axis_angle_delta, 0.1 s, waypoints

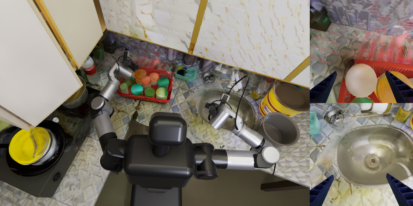R 358 -373 207, 63 -27 -73, -39 -92 0, 103. L 701 247 169, 76 0 -65, 0 -100 -1, 97. Camera -193 20 1269, 47 1 -88, 5 -100 1

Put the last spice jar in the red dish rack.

right position: 0.0 0.0 0.0; rotation: 0.96 0.21 -0.19 0.8; gripper: 10.3
left position: -0.1 0.0 0.0; rotation: -0.75 0.66 0.05 0.5; gripper: 9.8
